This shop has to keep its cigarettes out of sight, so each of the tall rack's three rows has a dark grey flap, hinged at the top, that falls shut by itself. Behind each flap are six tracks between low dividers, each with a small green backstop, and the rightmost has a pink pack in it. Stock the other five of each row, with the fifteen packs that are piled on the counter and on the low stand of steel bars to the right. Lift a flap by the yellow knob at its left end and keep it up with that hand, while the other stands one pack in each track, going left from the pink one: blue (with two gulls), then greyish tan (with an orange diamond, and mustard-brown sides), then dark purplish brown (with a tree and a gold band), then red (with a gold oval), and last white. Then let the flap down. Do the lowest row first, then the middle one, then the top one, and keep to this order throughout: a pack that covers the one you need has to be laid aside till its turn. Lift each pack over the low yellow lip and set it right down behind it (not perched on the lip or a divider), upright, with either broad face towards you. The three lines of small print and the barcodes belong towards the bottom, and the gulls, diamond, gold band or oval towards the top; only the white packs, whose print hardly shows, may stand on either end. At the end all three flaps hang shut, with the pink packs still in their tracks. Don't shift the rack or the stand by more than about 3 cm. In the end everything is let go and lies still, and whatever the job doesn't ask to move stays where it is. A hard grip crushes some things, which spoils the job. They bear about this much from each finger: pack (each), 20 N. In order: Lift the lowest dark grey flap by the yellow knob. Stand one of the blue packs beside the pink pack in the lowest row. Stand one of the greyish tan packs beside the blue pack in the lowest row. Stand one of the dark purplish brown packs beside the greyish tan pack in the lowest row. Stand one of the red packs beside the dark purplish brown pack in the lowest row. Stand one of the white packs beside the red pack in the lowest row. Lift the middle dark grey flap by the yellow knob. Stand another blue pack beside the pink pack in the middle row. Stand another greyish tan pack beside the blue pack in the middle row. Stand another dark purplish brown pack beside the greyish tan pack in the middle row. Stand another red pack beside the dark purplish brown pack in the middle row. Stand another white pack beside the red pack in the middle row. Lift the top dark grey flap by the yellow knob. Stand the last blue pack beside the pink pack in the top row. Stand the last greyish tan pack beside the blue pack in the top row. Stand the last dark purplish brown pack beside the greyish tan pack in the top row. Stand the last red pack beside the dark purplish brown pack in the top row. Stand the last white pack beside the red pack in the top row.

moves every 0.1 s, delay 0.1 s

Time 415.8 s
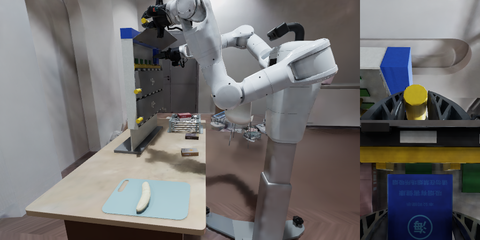C516 R458480566403517516484499401055e598452563 L460451469423500564500400500020e543522426

R487503503
R491503502
R495505501
R498507500
R499509500
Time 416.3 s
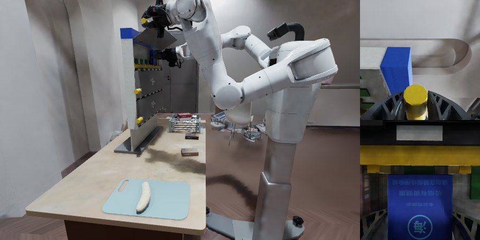C516 R453482567403517516483499401055e593453562 L460451469423500564500400500020e543522426

R499507501
R500508501
R500508501
R500510501
R500507502
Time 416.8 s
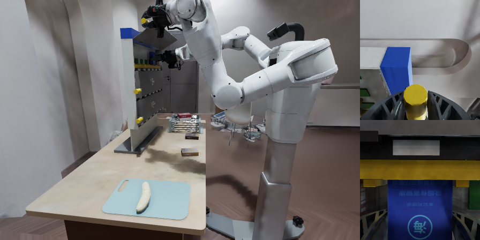C516 R452485566403517516484499401055e592454562 L460451469423500564500400500020e543522426

R500507502
R501507502
R501506502
R501503503
R500501503
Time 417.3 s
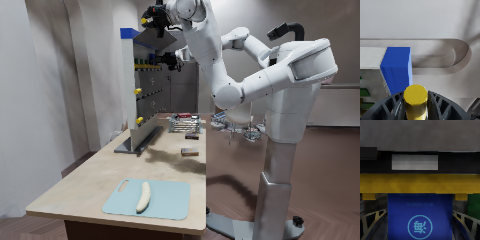C516 R452487566403517516484499401055e592455562 L460451469423500564500400500020e543522426

R500501503
R500501502
R500501502
hold
hold
hold
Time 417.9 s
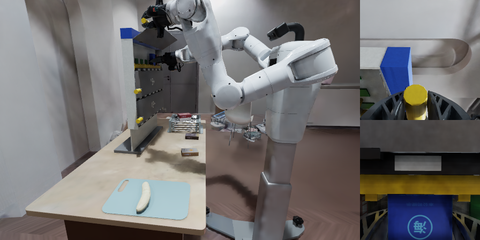C516 R452487567403517516484499401055e592455562 L460451469423500564500400500020e543522426

hold
R501501500501500500514
R501501500501500500512
R500500499500500500508
hold
R510499498
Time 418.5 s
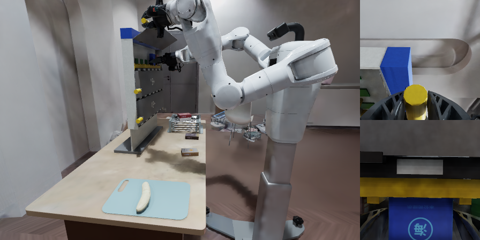C516 R453488567403517516483500401066e592455562 L460451469423500564500400500020e543522426

R520499496
R528505491
R530510485
R521510488
R516514486500499495500
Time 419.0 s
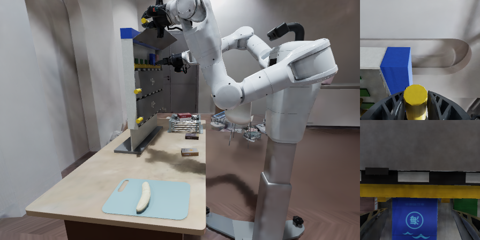C516 R462490564403517517483500401066e599453565 L460451469423500564500400500020e543522426

R516520481500500492500
R517523477500499490500
R517524476500498488500
R516524476500498487500e503497499
R514521478500498488500e501498499
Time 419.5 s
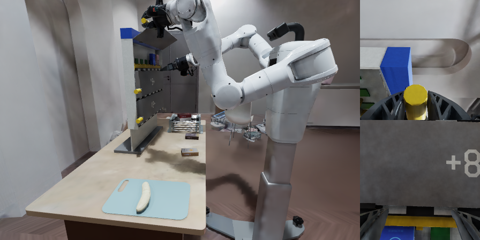C516 R471500555406531516484502401066e603451565 L460451469423500564500400500020e543522426

R513521478499498489500
R514524478500499488500
R514525475500498488500
R508515483500498493500
R508516484500499493500
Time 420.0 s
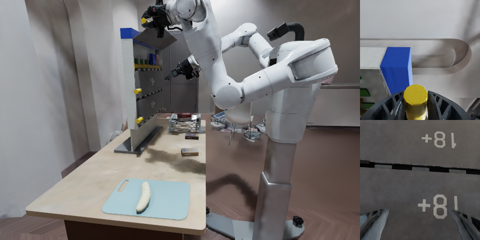C516 R478513544416552513487504401066e601449562 L460451469423500564500400500020e543522426

R512523480500499490500
R514527475500497488500
R509518484500498493500
R508518484501499493500
R512524480500499491500
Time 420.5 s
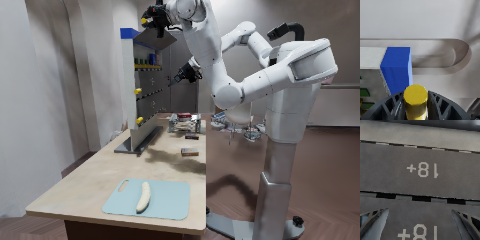C516 R483523535424564511490505401066e598448560 L460451469423500564500400500020e543522426

R513527475500498490500e486503494
R509519484500499493500
R509519483500498493500
R511524480500498491500
R513528477500498490500
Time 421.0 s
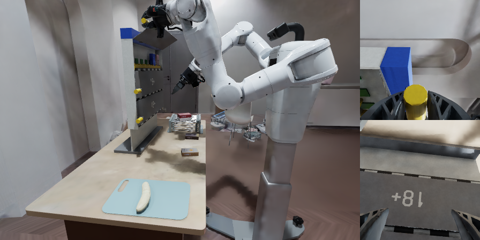C516 R489533526434575510492506400066e592448557 L460451469423500564500400500020e543522426

R508519485500499493500
R508519485500499493500
R510524481500499491500
R512529477500498490500
R507519485500498494500
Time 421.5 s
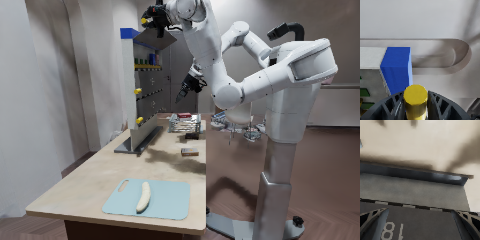C516 R494545517446584508494506400066e585450551 L460451469423500564500400500020e543522426

R508519485500498493500
R510524481500499491500
R511529477500498490500e480514490
R507519485500498493500e487511496
R508520484499499493500
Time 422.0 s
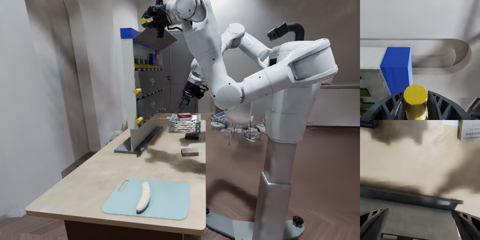C516 R498556509458591506498506400066e577453546 L460451469423500564500400500020e543522426

R510524481499499491500
R512530477499498489500
R507520485500498493500
R507520485500498493500
R509525482500498490500
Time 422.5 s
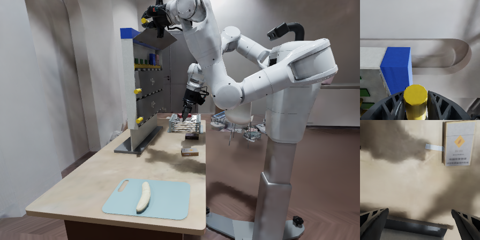C516 R502567500471596504500505400066e570459541 L460451469423500564500400500020e543522426

R512530478499498488500
R507520485499499492500
R507520485500499491500
R509525482499498488500
R509527480499497488500e484528485
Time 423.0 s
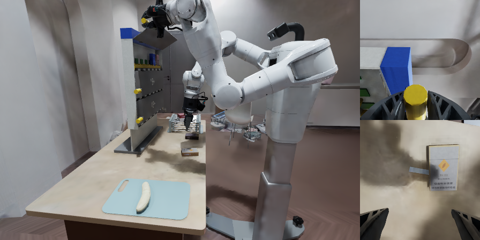C516 R507578492489599503503503400066e563466534 L460451469423500564500400500020e543522426

R507523484499498490500e487527488
R507520485499499491500
R506517488499499492500
R504513491499499494500
R503511494500499497500
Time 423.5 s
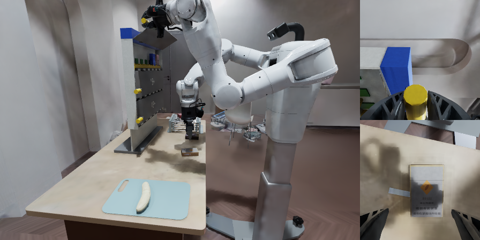C516 R510588485506600501506500400066e557477528 L460451469423500564500400500020e543522426

R503510495
R503509497
R502508497500500499500
R502508497
R502509497
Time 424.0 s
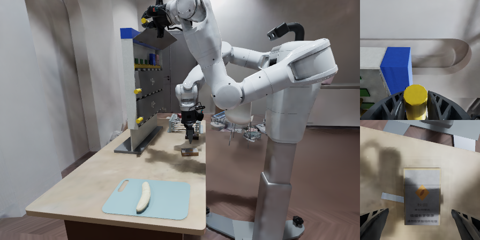C516 R511592484508600501507500400066e556480526 L460451469423500564500400500020e543522426

R502507498
R501504498
R501501498
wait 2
R501511499500499499510
R501522499500499499510
